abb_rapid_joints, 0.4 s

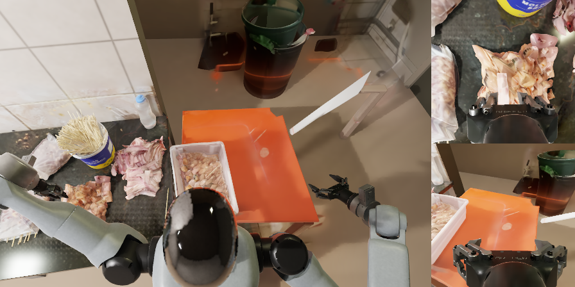R joints -143 47 111 121 55 -32 -50, 298 -459 237, 74 33 -59, 38 -92 -3, 102. L joints 101 45 16 -76 -110 25 54, 292 644 123, 0 -16 -99, -1 -99 16, 39. Camera -91 -23 1201, 51 -1 -86, -3 -100 0
T_ROB_R: MoveAbsJ [-143.1,47.3,110.5,120.8,54.6,-32.2,-49.7], vmax, fine, tool0;
T_ROB_R: g_MoveTo 101.8;
T_ROB_L: MoveAbsJ [100.7,44.7,15.9,-76.0,-109.8,24.9,54.3], vmax, fine, tool0;
T_ROB_L: g_MoveTo 39.1;

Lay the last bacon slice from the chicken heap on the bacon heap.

T_ROB_L: MoveAbsJ [102.7,44.9,16.7,-75.0,-110.7,23.4,54.9], vmax, fine, tool0;
T_ROB_L: g_MoveTo 39.3;
